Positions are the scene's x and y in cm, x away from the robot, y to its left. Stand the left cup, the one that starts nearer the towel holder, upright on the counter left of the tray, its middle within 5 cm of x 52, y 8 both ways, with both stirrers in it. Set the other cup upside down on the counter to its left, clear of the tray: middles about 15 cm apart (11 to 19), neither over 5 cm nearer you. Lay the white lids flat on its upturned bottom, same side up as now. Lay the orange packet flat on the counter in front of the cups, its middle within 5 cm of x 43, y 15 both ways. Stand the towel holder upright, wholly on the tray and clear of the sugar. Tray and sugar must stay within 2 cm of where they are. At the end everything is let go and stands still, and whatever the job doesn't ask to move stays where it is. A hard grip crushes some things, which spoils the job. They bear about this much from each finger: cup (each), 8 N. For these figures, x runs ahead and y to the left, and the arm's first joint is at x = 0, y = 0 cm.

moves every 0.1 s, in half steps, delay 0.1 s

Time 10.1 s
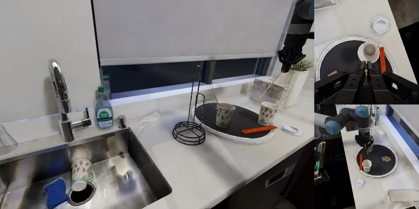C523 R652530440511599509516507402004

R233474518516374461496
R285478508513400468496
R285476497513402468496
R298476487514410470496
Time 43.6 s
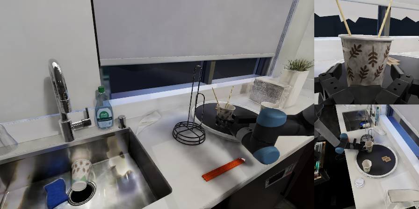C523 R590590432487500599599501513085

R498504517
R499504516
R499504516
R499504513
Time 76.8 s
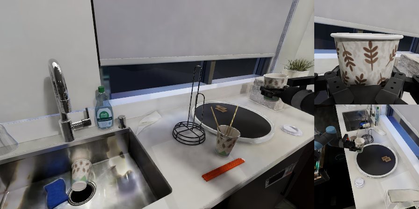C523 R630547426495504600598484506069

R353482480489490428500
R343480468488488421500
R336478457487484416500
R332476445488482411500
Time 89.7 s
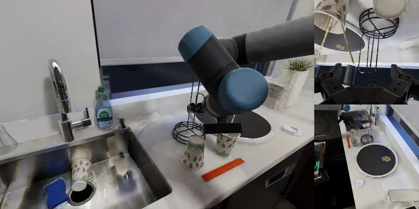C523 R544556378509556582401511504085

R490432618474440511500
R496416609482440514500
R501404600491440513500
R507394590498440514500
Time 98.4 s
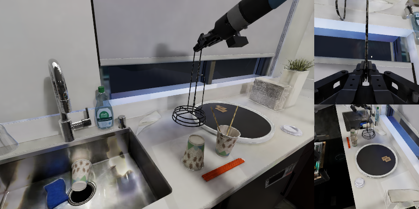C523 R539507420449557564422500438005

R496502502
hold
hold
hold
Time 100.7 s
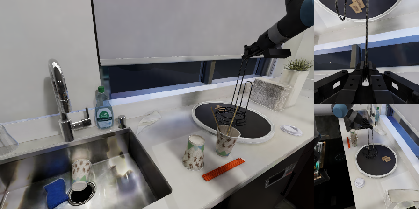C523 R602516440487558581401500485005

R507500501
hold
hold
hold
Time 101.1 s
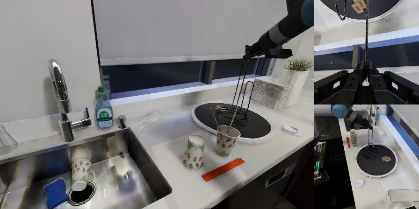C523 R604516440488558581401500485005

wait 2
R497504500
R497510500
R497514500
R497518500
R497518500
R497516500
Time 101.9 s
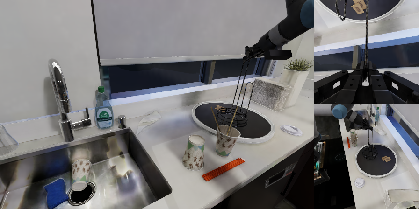C523 R604518440488558581401500486005

R497514500
R499514499
R499512499
R499512499
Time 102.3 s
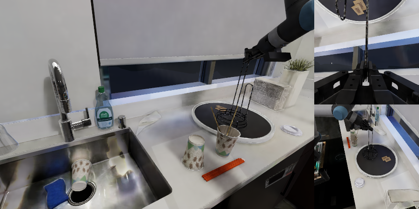C523 R604520440488558581401500486005

R497510500
R497510500
R497508500
R497508500
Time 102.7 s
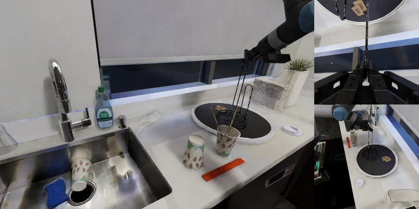C523 R604521440488558581401500486005

R499508499
R499508499
R499508499
R497508500
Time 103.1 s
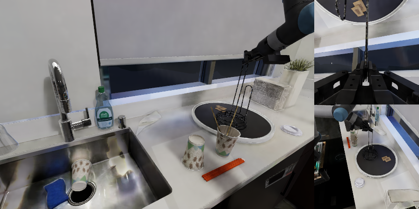C523 R604522440488558581401500486005

R497508500
R497508500
R497506500
R497506500
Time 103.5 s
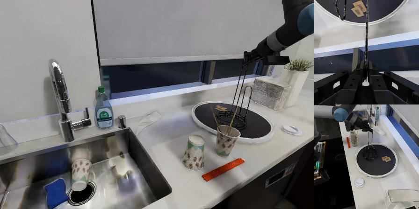C523 R604523440488558581401500486005

R499504499
hold
hold
hold
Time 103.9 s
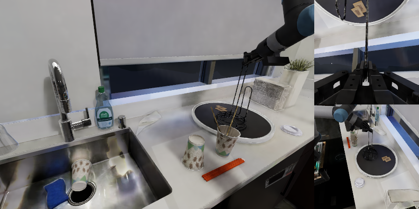C523 R604523440488558581401500486005

hold
R497500500500500500540
R497500500500500500540
R497500500500500500540
R500500500500500500540
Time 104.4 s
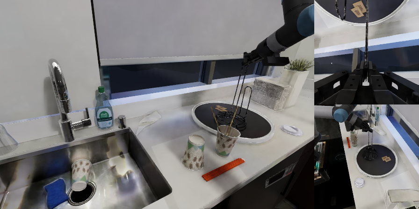C523 R603523440488558581401500485008

R500500500500500500540
R500500500500500500540
R500500500500500500540
R500500500500500500540
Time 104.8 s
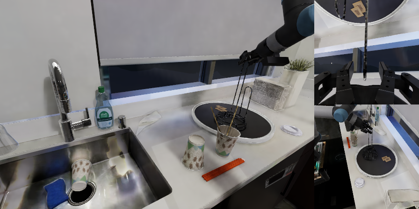C523 R603523440488558581401500485047

R500500500500500500537
R500500500500500500527
R500500500500500500512
hold
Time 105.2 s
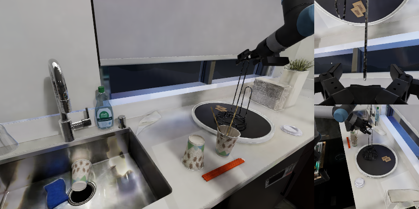C523 R603523440488558581401500485084

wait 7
R503478481
R507458463
R512430433
R518408408
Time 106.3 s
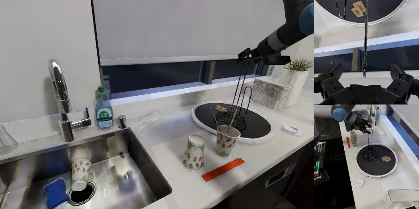C523 R604521438488558581401500485085

R523394388
R525388377
R528390374
R526394375
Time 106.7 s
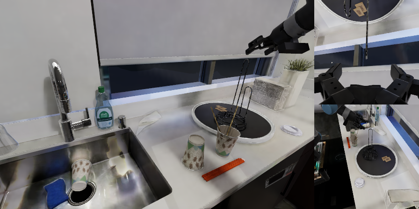C523 R606509426488557581401500485085

R521422406
R514450437
R508472464
R505486483
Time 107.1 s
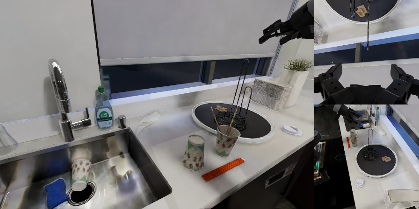C523 R608498414488557581401500485085

R502494491
R501498496
hold
hold
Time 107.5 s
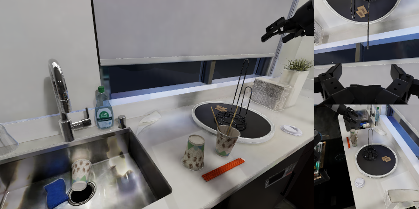C523 R609497412488558581401500485085

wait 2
R504504504499502501500
R512514511496508504500
R527530524489516509500
R543550539484526515500
R561570552476536521500
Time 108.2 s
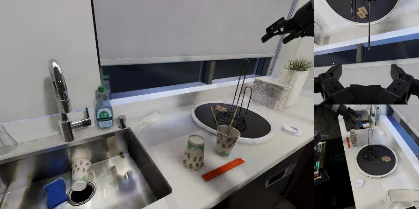C523 R610498413489559580401498488085

R578592565470548527500
R596612573466560531500
R612632579462570533500
R624650580461580535500
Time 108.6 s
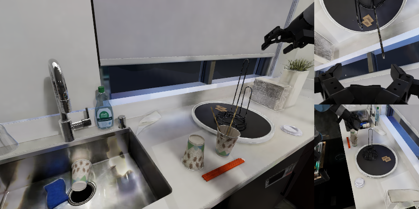C523 R619508420497567574401487507085

R637666578458588535500
R645680572459596533500
R652690565459602530500
R657698553460606526500
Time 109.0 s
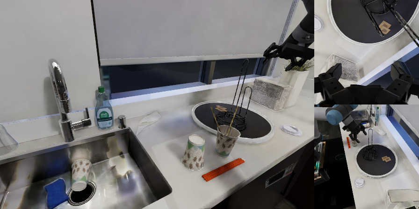C523 R634527430510579560413478544085

R658702540463608523500
R657704529465608517500
R652702516468606512500
R646698505469604507500
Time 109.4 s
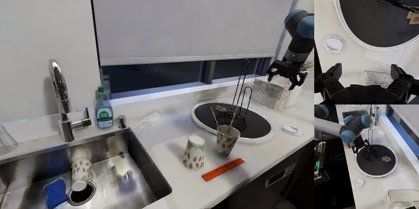C523 R653551435524589539443480580085

R639690496472600501500
R630680488474594496500
R619666481477586493500
R606650478480578490500
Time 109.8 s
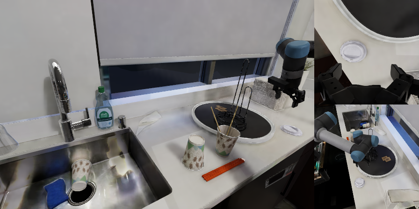C523 R670574435534593515482490598085

R592632476482568490500
R577612475485556489500
R561590477490544491500
R544566484493532493500
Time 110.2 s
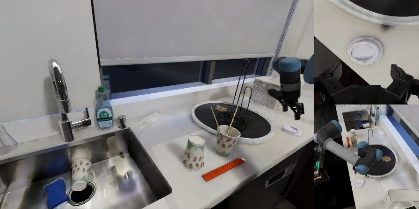C523 R682590433539592498511498599085

R528544490494520495500
R517526494497512497500
R508516497499506499500
R504510498
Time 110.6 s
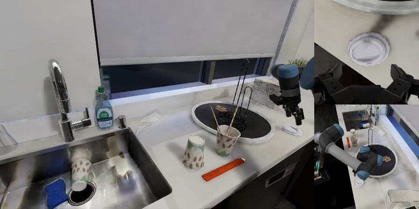C523 R686596431541591491521500598085

R501506499
R501506499
R500506500
R500506500
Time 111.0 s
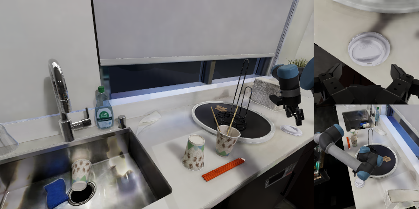C523 R686596431541591491522500598085

hold
hold
hold
hold
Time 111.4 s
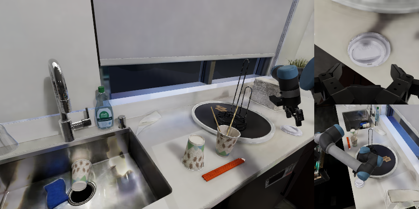C523 R686597431541591491522500598085

hold
R501506499
R503514500
R504522498
R506526500
R506526500
R506526500
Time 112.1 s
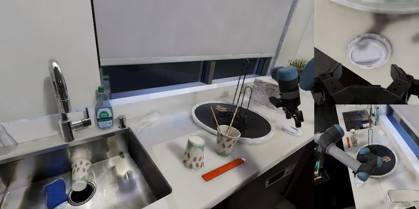C523 R687599431541591491522500598085

R504524498
R504522498
R504520498
R504518498
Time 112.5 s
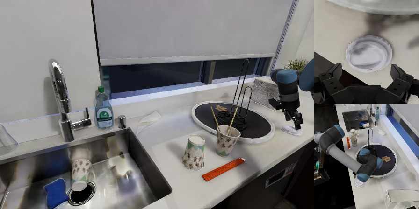C523 R687602431541591491522500598085

R504516498
R504514498
R504514498
R504512498
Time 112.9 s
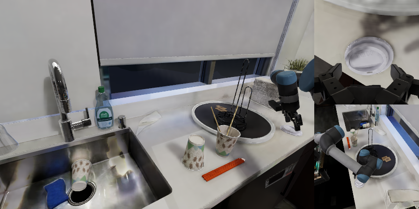C523 R688604431541591491522500598085

R503512500
R503510500
R501510499
R501508499
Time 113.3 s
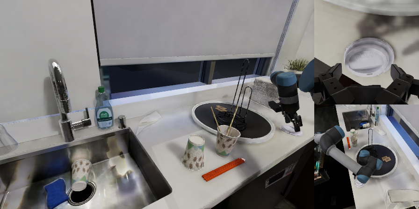C523 R688605431541591491522500598085

R501508499
R501508499
R503508500
R503510500
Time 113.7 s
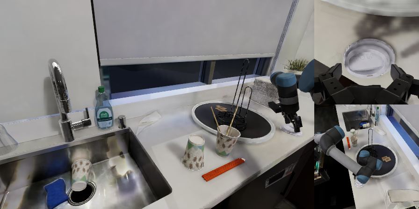C523 R688606431541591491522500598085

R503510500
R503510500
R501508499
R501506499
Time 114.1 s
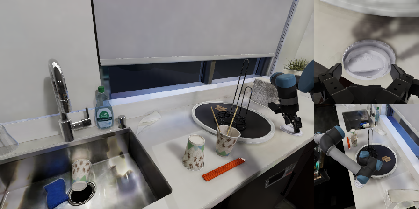C523 R688607431541591491522500598085

hold
hold
hold
hold
R501500499500500500460
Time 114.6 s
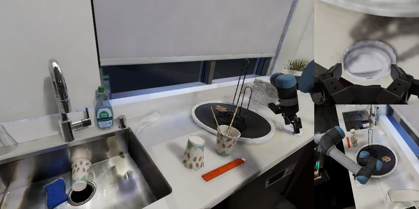C523 R688608430541591491522500598085

R500500500500500500460
R500500500500500500460
hold
R500498500500500500460
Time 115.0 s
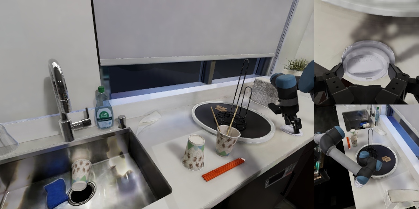C523 R688608430541591491522500598073

R500498500500500500460
R500498500500500500460
R500498500500500500460
hold
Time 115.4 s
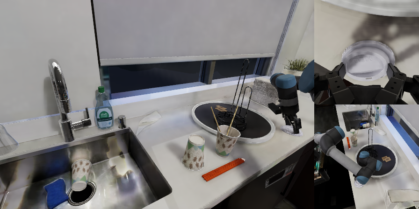C523 R688608430541591491522500598070

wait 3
R500474500
R500450500
R497418489
R493390478
R486382455
R480384439
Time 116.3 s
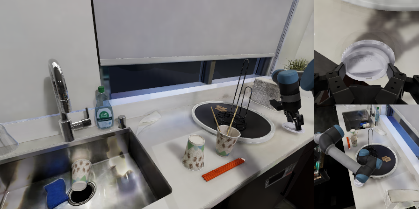C523 R688601429541591490522501598070

R483412447
R487440461
R492462476
R495478488
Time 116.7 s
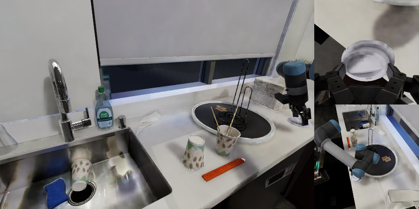C523 R686590423541591490522501598070

R498486493
R500490497
R500494500
hold
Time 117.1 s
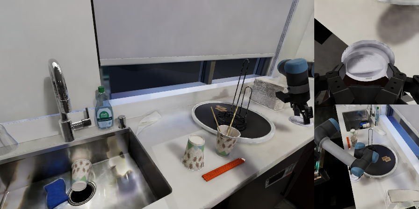C523 R686588422541591490522500598070

hold
hold
hold
R500504503
R501504501
R500504500
R500504500
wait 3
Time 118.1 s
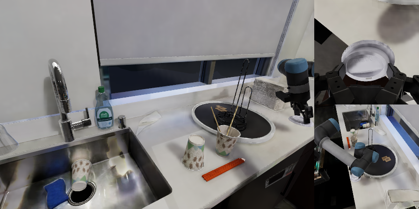C523 R686588422541591491522500598070

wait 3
R482492500500494500490
R428468497500476503490
R351436486500450506490
R264400462500420508490
R290410464500430506490
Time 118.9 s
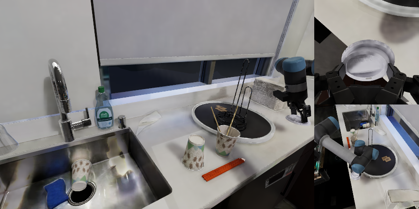C523 R678585422540591494513501599070

R236394428502408507490
R300420438502430504490
R251406394500408506490
R309430410502428504490
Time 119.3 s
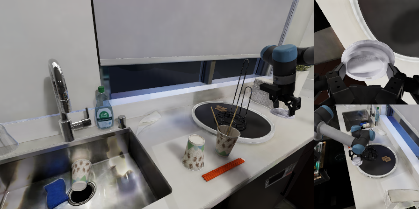C523 R650574415538592507480501598070

R267420362502404504490
R323440386503426503490
R292434336503406503490
R345452370501428501490
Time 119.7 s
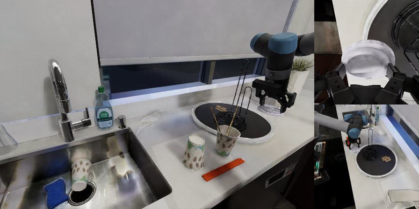C523 R624565402531593520447500585070

R329452329503414500490
R333458306504408501490
R370468339504424501490
R386476340506428500490
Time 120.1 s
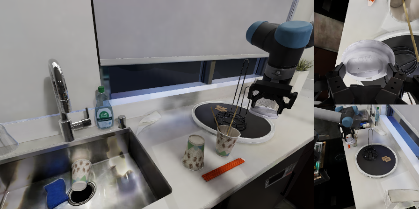C523 R603559383522593530421499562070

R417484374504444498490
R444490409503460500490
R466494442503474500490
R481496467501486501490
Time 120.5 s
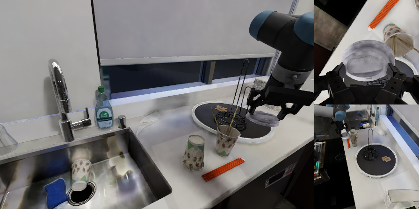C523 R592557367514592536408498540070

R491498483500494500490
R495498490
R497498494
R498498496
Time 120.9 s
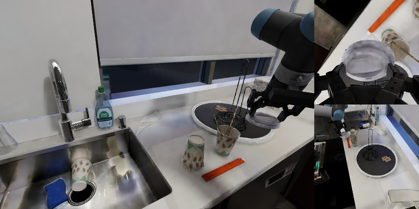C523 R591557365512592536407498536070

hold
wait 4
R475506513501492499490
R404522532503470500490
R308548548506442497490
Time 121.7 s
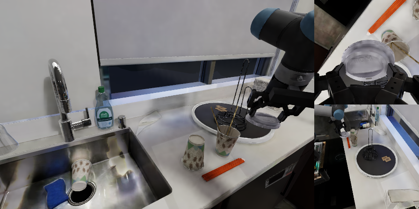C523 R589556364512592537406498535070

R218576547507420495490
R253568535506430497490
R232582513506428497490
R306562500504448498490
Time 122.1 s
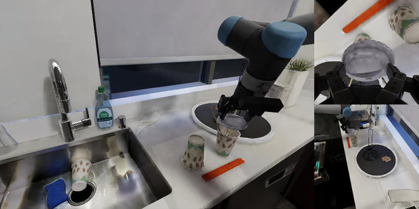C523 R564563370503591541400499510070

R332556491504456498490
R388540490501472499490
R427526494501482499490
R459516498500490500490
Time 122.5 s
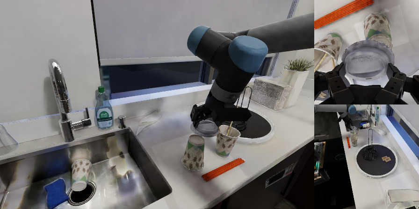C523 R543570369496591542400500491070

R479508500
R489506501
R493504502
R496502502
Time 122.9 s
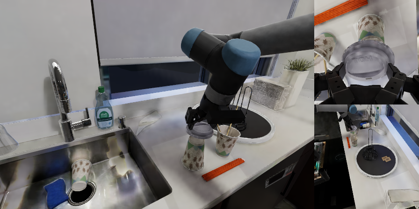C523 R540571369495591542401500488070

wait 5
R500506500
R499512499
R499516499
R497520497
